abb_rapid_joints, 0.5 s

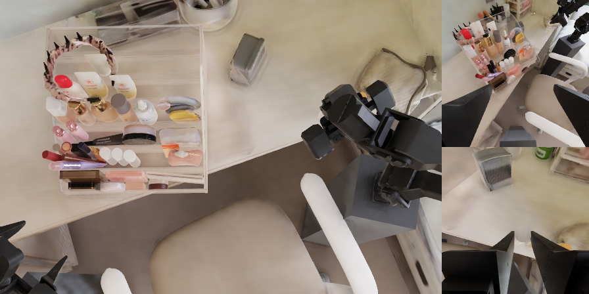R joints -16 39 30 -47 22 18, 187 -317 123, 64 8 -76, 25 -96 11, 21. L joints 2 34 64 -69 3 2, 94 258 292, 42 -65 -63, -84 -54 0, 86. Camera -53 5 1179, 22 -8 -97, -34 -94 0
T_ROB_R: MoveAbsJ [-15.8,38.8,30.1,-46.7,21.7,18.3], vmax, fine, tool0;
T_ROB_R: g_MoveTo 20.8;
T_ROB_L: MoveAbsJ [1.6,34.2,64.0,-69.0,2.5,2.2], vmax, fine, tool0;
T_ROB_L: g_MoveTo 86.0;

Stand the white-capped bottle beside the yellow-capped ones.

T_ROB_R: MoveAbsJ [-16.2,38.3,23.9,-40.9,21.5,18.1], vmax, fine, tool0;
T_ROB_R: g_MoveTo 16.9;
T_ROB_L: MoveAbsJ [2.3,35.5,64.4,-69.5,3.3,2.8], vmax, fine, tool0;
